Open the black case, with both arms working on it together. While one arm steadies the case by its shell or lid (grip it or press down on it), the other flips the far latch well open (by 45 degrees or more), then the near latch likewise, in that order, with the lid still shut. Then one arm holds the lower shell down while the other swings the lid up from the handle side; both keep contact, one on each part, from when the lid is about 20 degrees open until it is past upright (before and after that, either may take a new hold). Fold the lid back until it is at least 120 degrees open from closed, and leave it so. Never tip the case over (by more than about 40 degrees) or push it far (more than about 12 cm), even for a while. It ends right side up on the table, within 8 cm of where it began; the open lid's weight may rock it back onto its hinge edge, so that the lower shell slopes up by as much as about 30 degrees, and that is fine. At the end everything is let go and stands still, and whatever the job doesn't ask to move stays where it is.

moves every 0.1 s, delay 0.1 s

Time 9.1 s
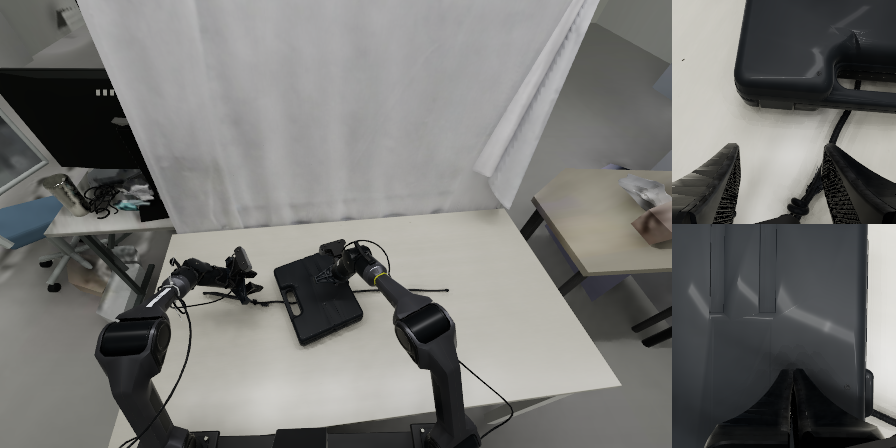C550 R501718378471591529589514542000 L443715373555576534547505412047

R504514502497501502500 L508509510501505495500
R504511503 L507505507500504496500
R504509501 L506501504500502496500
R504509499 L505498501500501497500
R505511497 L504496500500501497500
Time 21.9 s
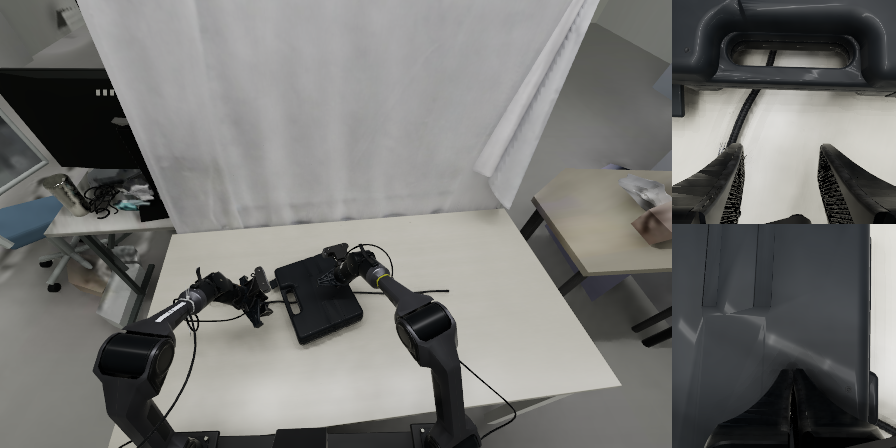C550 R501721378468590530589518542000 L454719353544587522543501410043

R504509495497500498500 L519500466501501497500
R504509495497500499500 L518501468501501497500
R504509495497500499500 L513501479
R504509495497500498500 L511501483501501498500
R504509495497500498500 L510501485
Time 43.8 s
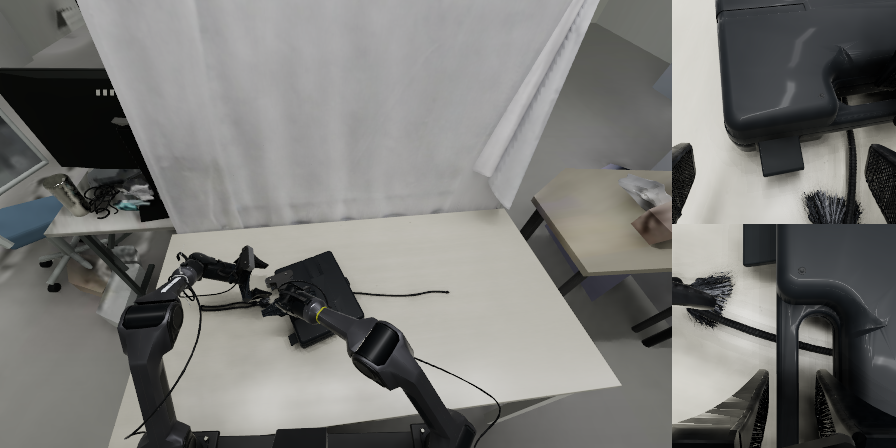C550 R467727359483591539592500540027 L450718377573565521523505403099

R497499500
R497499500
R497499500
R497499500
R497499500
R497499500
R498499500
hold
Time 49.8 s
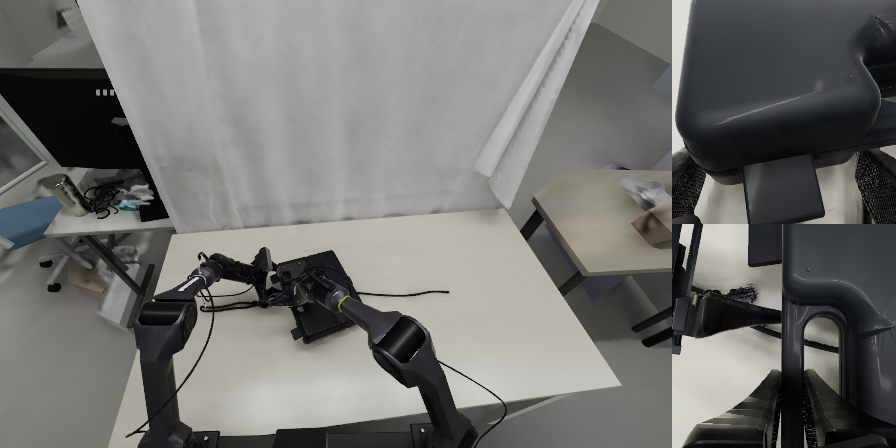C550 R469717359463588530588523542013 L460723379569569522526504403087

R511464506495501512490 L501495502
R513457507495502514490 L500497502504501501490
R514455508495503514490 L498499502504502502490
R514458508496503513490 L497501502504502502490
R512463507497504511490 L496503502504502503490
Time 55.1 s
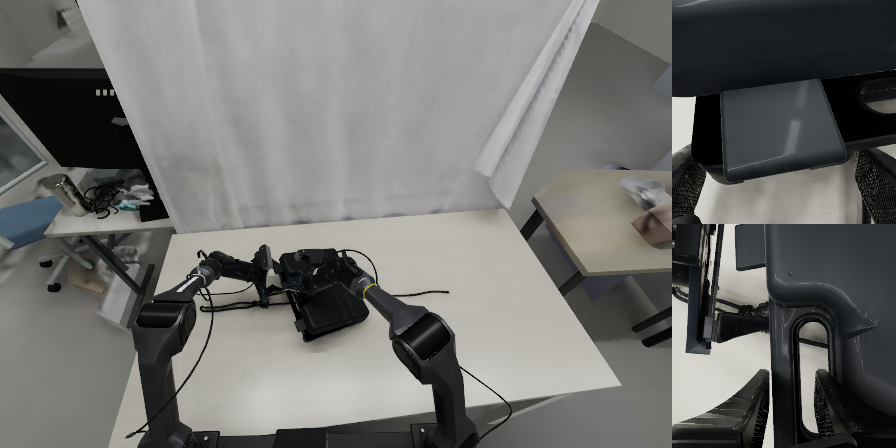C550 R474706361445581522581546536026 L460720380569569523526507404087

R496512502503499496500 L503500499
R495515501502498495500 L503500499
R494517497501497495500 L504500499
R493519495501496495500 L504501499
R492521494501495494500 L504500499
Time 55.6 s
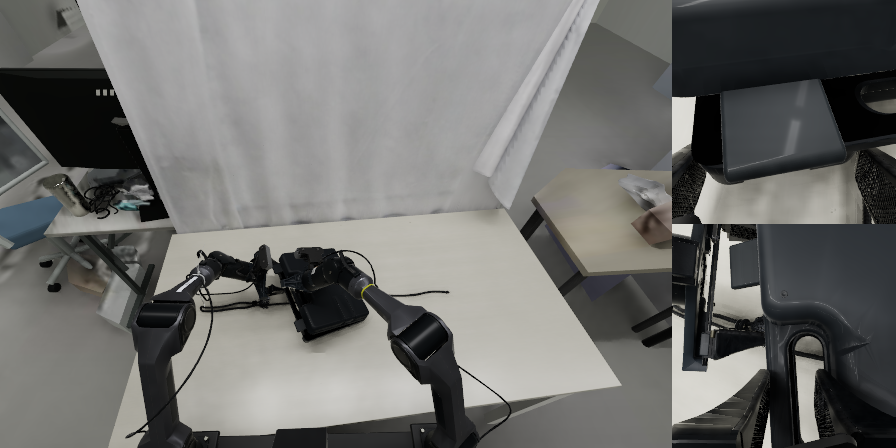C550 R474706364446580526583545534026 L460720380569569523526507404087

R492523493501495493500 L504500499
R494523493500495494500 L504500499
R495523491499495494500 L504500499
R496523491498495494500 L504500499
R497522491498495495500 L503500500
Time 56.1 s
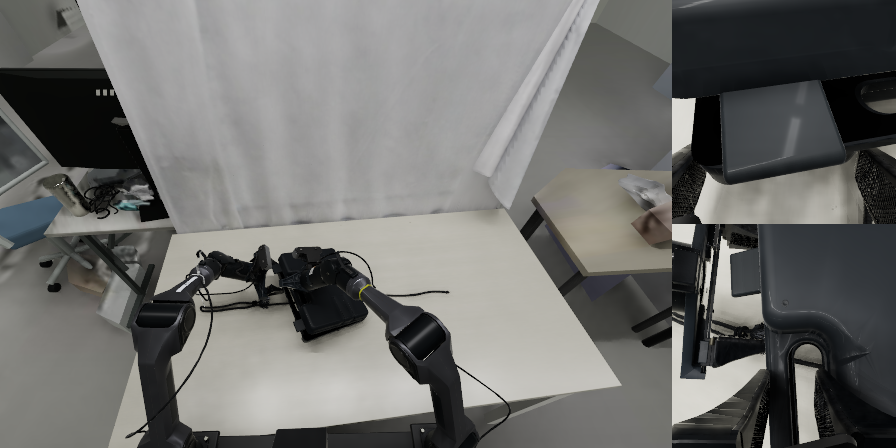C550 R473706365447580529583543535026 L460720380569569523526507404087

R497522490498495495500 L503500500
R497523490498495494500 L503500500
R497523490498495494500 L503500500
R497522490498495495500 L503500500
R497522490498495495500 L503500500
R497522490498495495500 L503500500
R497522490498495495500 L503500499
R497522490498495495500 L503500500
R497522490498495495500 L502500500
R500500500500500500500 L503500499
R500500500 L503500500
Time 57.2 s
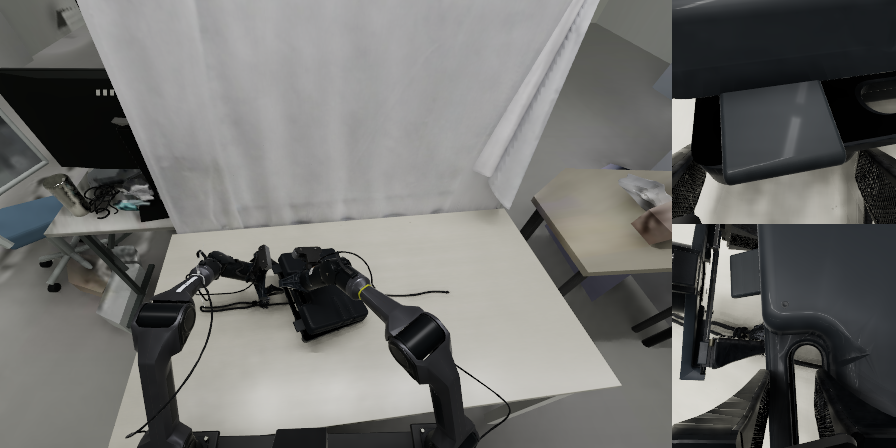C550 R472706365447580529583543535026 L460721380568569523526507404087

L503499500
R499502498 L503499500
R497504495500498499500 L503499499
R496507492500496499500 L503499500
R497507493500497499500 L503499500
R496509492500496499500 L503499500
R496510490500496498500 L503499500
R495511489500495498500 L503499500
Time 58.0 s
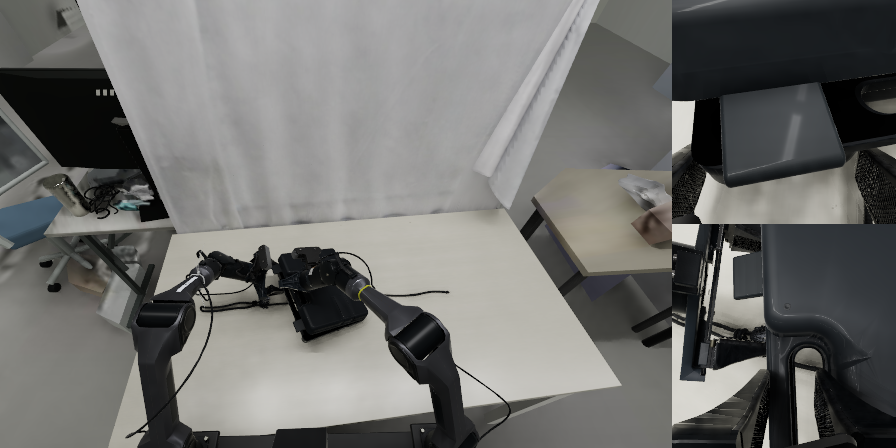C550 R472706365446579530583542537026 L460721380568569523526507404087

R495512487499495498500 L503499500
R494513485499494498500 L503499500
R494513484498494498500 L503499499
R495512484498495498500 L502499499
R496511484497496497500 L502499500
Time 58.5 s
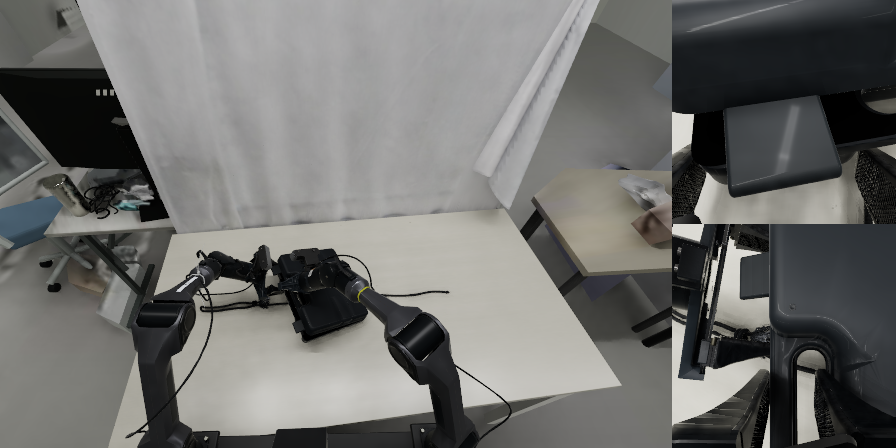C550 R471707365445578531582541540026 L460721380568569523526507404087

R496511485496496497500 L502499500
R496510485496496497500 L502499500
R496510485496496498500 L502499500
R496510485496496498500 L502499499
R497509486496497498500
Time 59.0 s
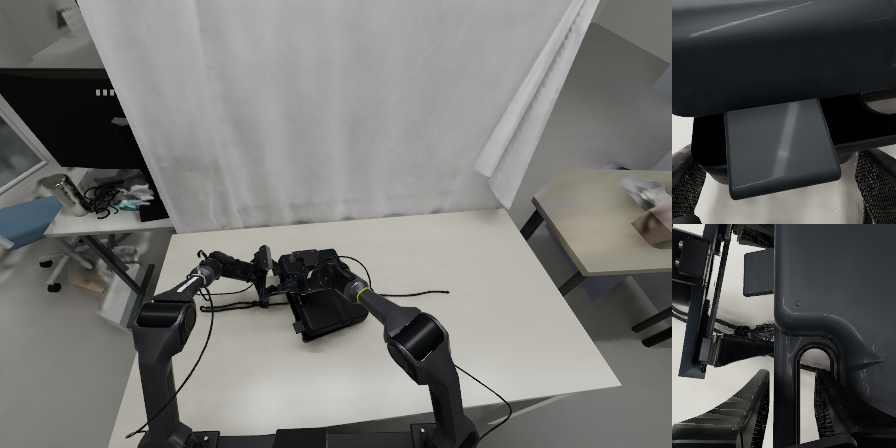C550 R471709364446579530582541541026 L461721379568569523525507403087

R499504491497498499500 L497499501
R499501493 L495499502
R499500493 L495499502
R499500493 L495499502
R499500493 L495499502
R499500494 L495499502
R499500494 L495499502
R499500493 L495499501
R499500493 L497499501
R499500493 L498499501
R499500494 L498499501
R499500494 L498499501
R499500495 L497499501
R499499495 L497499501
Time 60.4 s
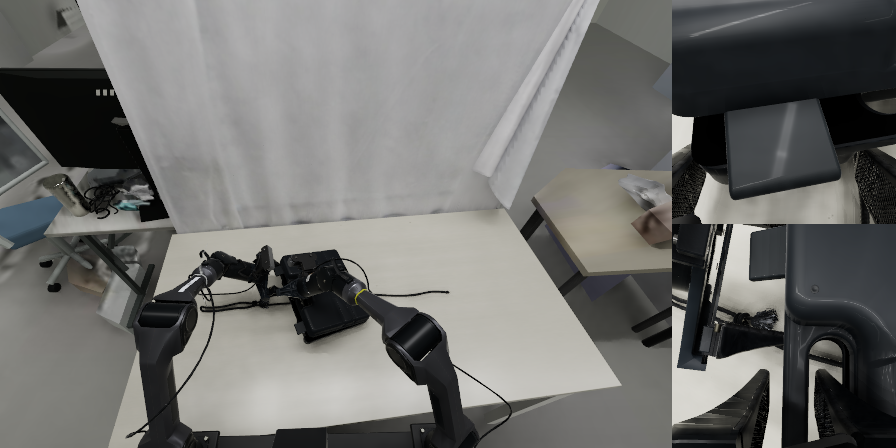C550 R470711362446580527581541542026 L462721379569569522524507403087

R499499495 L498499501
R499499496 L498499501
R499499496 L498499501
R499499496 L498499501
R500499496 L498499500
R500499496 L498499500
R499499496 L498499500
R499499496 L498499501
R499499496 L498499500
R500499496 L498499500
R500499496
R500499497
R500499497500499499495
R500499497500499499495
R500499497500499500494
R500498499500500500494
R500498499500499500494 L502500499
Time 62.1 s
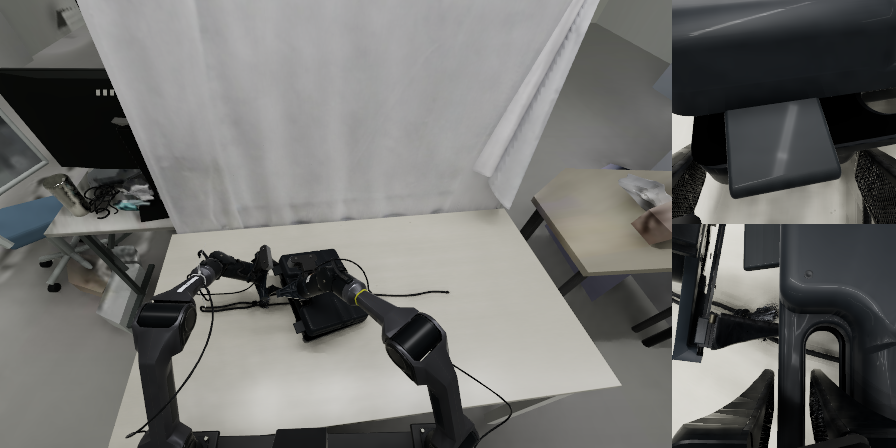C550 R470711361447580526581541541019 L460721379568569523525507403087

R499497499500499500494 L502501499
R499497499501499500494 L502500499
R499497499501499500495 L502500499
R499497499500499500495
R500497500500500500495
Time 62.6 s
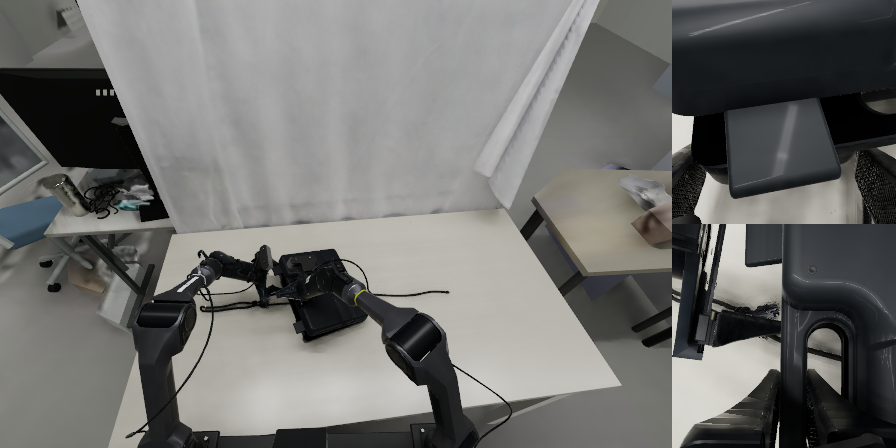C550 R470711361447580526581541542014 L460721379568569523525507403087

R504487501498500504507 L502500499
R508477502495501507500
R512469503493501512500 L500503500
R516461506493501517500 L499506500
R520452509493501521500 L496509500
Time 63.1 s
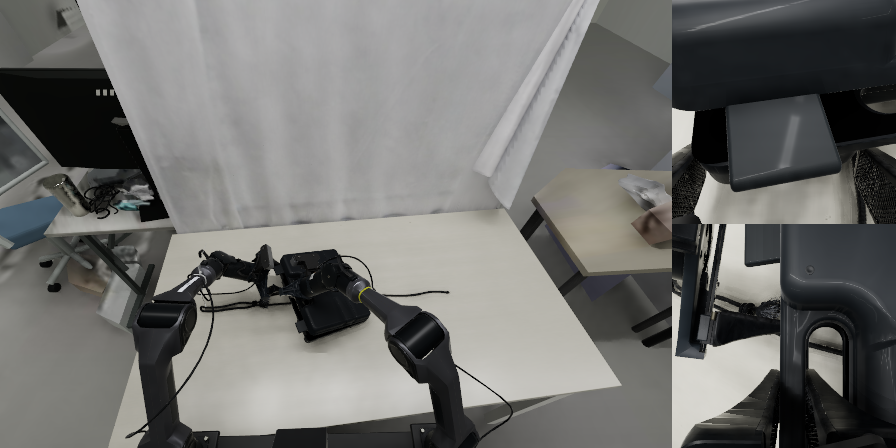C550 R472710360442579520579547540013 L462719379570568522526505404087

R524445512493502523500 L493514501502501503490
R530441516498503513500 L489520502502501504490
R535441519503504502500 L487524502502502506490
R530450518506504498500 L486525502503502506490
R534450520509505494500 L484528501503502507490
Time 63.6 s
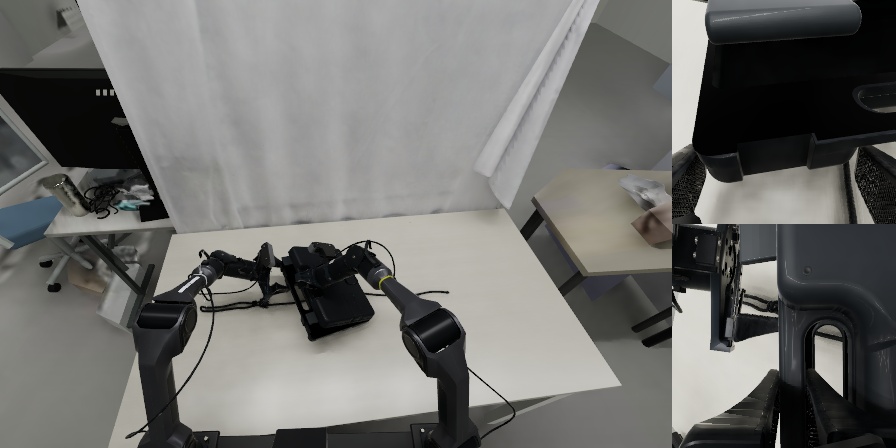C550 R479700362432573511571561535014 L464717379573565523527503404087

R540451524512505492500 L483530501502502507490
R537454523512506494500 L482531501501501507490
R544454527514506492500 L481533500501501508490
R551454531516507490500 L480535500501501508490
R547458530516507492500 L479534500501501508490
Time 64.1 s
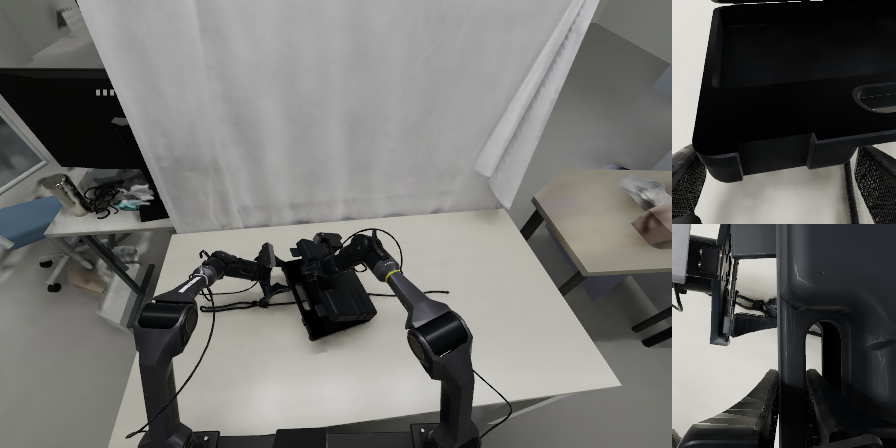C550 R486693364439579513576553537015 L465717379573564523526505404087

R552459532517507491507 L479533499500501508490
R558460535518507489500 L479533499500501508490
R554464533517507490500 L479532499501501508490
R559467535517507490500 L479532499501502508490
R564470536517507490507 L479532499501502509490
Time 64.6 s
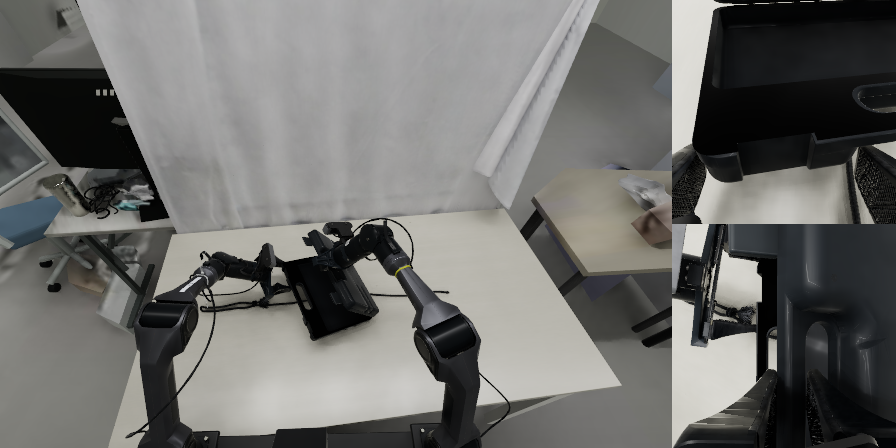C550 R496686369447582520581542541017 L465717380574563524528504404087

R559473534515506492500 L479531499502502509490
R563478535514506493500 L479530499502503509490
R565484534512506495500 L479530498502503509490
R557488530511506496500 L479530498502503509490
R559494530509506496509 L479530498502504509490
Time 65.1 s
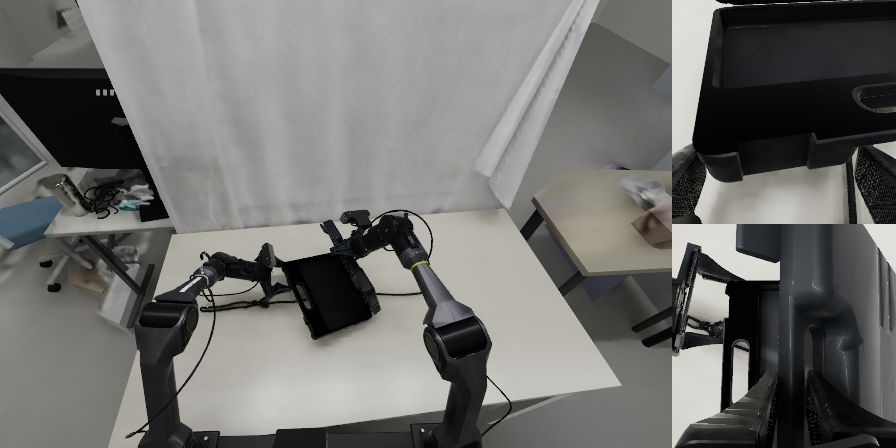C550 R509680377450581530583535544016 L465718380574563524529503404087

R561501529508506496514 L479530498503504509490
R564505530508506497500 L479530498503504509490
R565512529507506497496 L479530498503504509490
R564518528506506497494 L479530498502504509490
R563524528505506497494 L479530498502504509490
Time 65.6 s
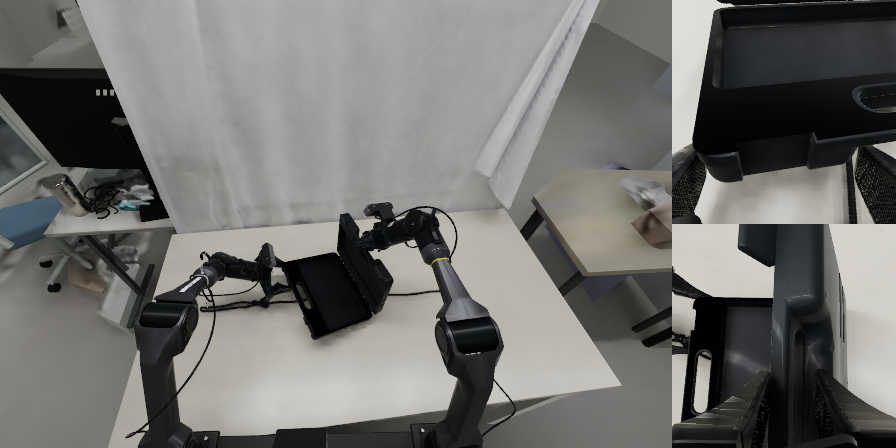C550 R524679384449578537583533545024 L465718380574563524529503404087

R550523522503505496500 L479530498502504509490
R548530520501504496500 L479530498503504509490
R548536519500504496500 L479530498503504509490
R551542520500504497500 L479530498503504509490
R543535515499504497500 L479530498503504509490
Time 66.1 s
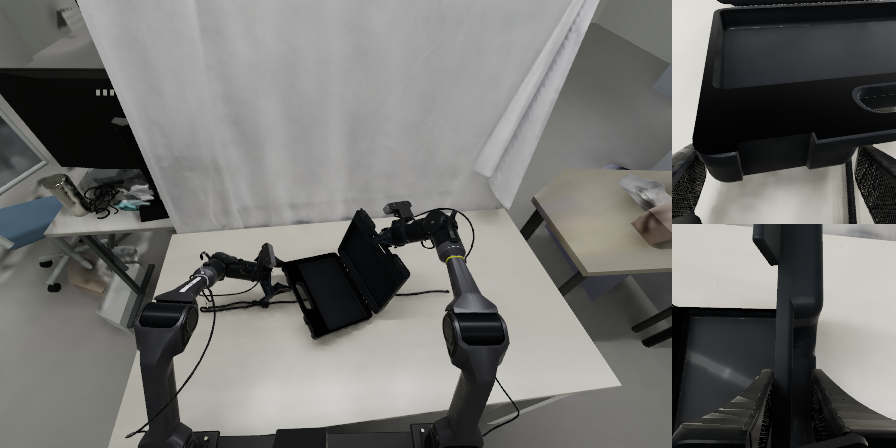C550 R537684392449575542583532545021 L465718380574563524529502404087

R541538515499503496500 L479530498503504509490
R540542515498503496500 L479530498503504509490
R543546517499503496500 L481528498503504509490
R538536514499503497500 L481527498503504509490
R536534513500504497500 L481527499503504509490
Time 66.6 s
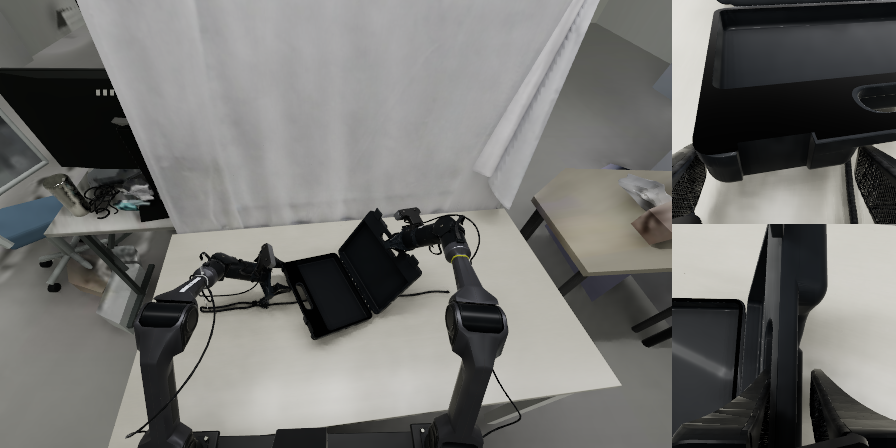C550 R547696397449576541584531545021 L465718380574563524529502404087

R533536512500503497500 L481527499503504509490
R532541513500503497500 L481527499503504509490
R532545512499503497500 L481527499503504509490
R525536508498502498500 L481527499503504509490
R517525503498502498500 L481526499503504509490
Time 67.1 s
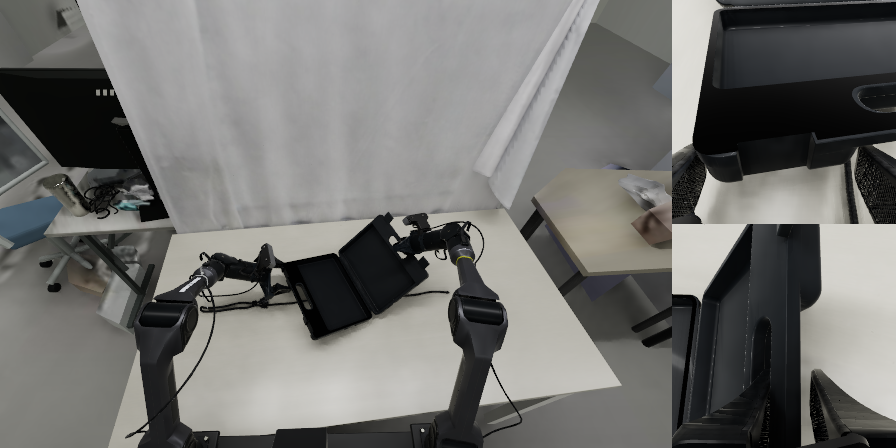C550 R555706402451576543585530543021 L465718379574563524529502404087

R511516501 L482526499503504509490
R508512500 L482526499503504509490
R504502498 L482526499503504509490
R500493495 L482526499503504509490
R497486493 L482526499503504509490
R493478492 L483524499503503509490
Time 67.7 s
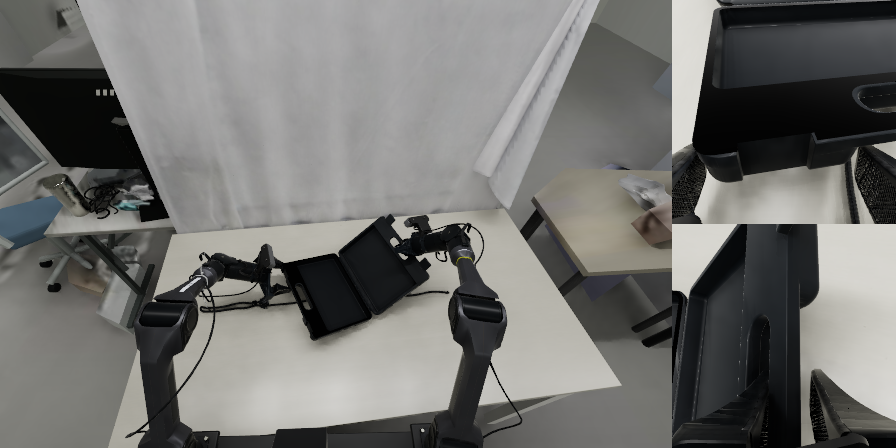C550 R556708402452576543585530543021 L465719379574563523529502404087

R496482494 L485522499503503508514
R500486496 L488517499503502507514
R504490498 L491514499502502506512
R504490499 L504503498
R503489499 L514495497497500497500
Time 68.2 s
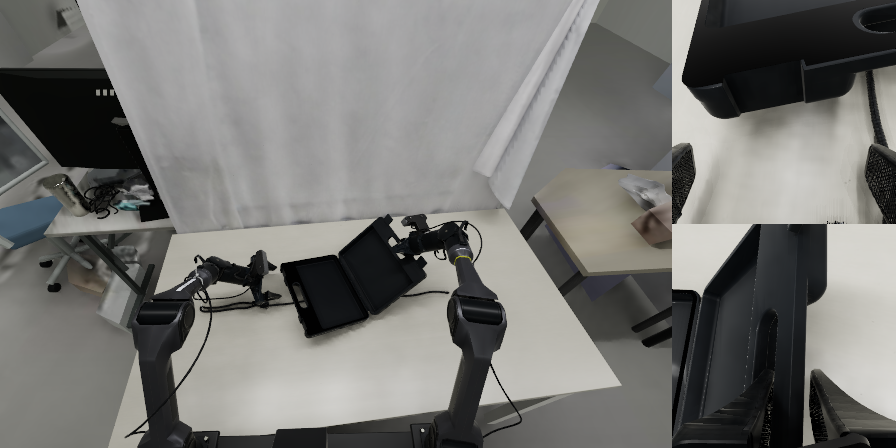C550 R554706400453578541586529542020 L455727380567570525525510404099

R503489499 L516494497497499496500
R503489499 L506491493496499497500
R503489499 L496487488496499498500
R499483497505500493500 L490485484495499499500
R494478496508500486500 L486480484495499499500
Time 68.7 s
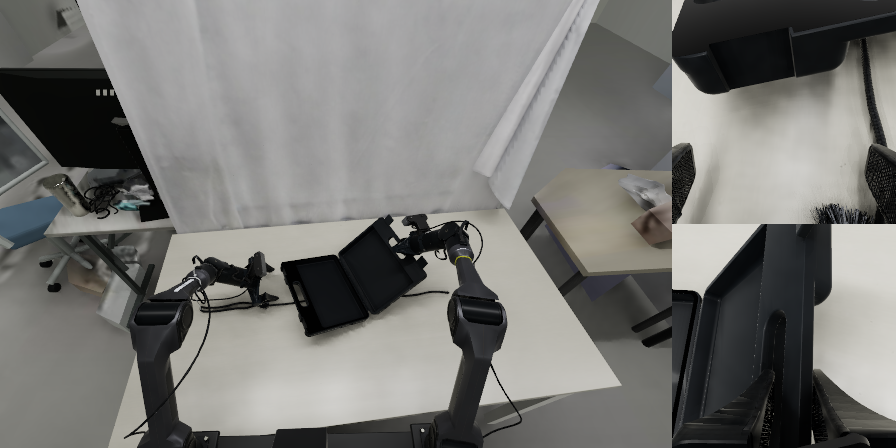C550 R555705400454578542586529541020 L452727378565572524524510403099

R490476495510501481500 L491476485495499498500
R485477496511501478500 L495474485495499498500
R483478496511501478500 L500471487495499498500
R485479496511501478500 L504468489495499498500
R484479496510501482500 L508466491495499497500
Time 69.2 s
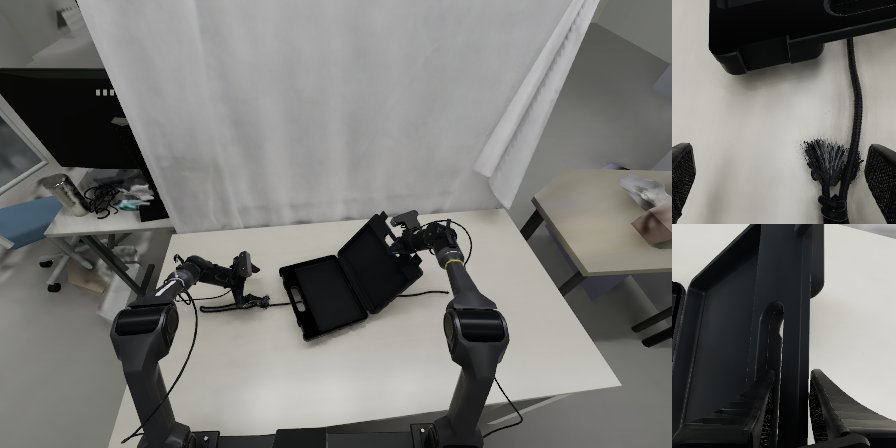C550 R552697397475582551590501543020 L442722374561576523524511403099

R483478495509501486500 L511463493495498497500
R482479495508501489500 L513461495496498497500
R482479495507501491500 L515460496496498497500
R485483496506500494500 L515468497496499496500
R484485497505499496500 L516477497496499495500
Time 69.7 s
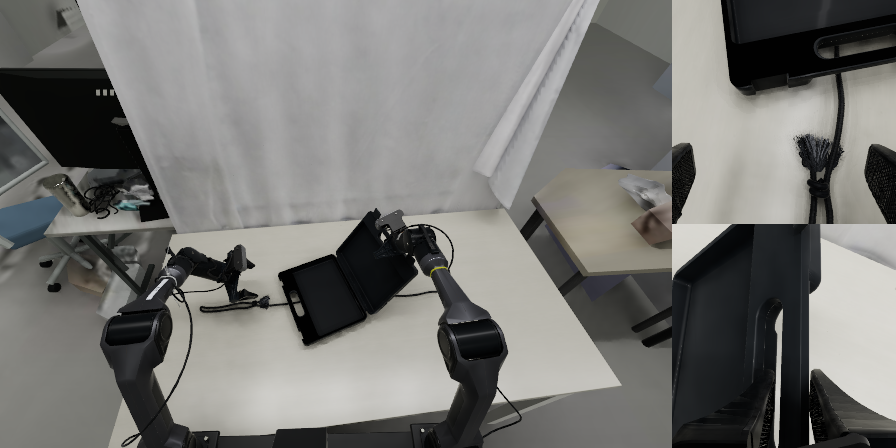C550 R547691393492581558589480541020 L440712373559578522524509403099

R483487498504499498500 L516484497497499495500
R483488498504499498500 L516487497497498495500
R483488498504499498500 L516487497497498495500
R484488498503498499500 L516487497497499495500
R486491498503498500500 L516487497497499495500
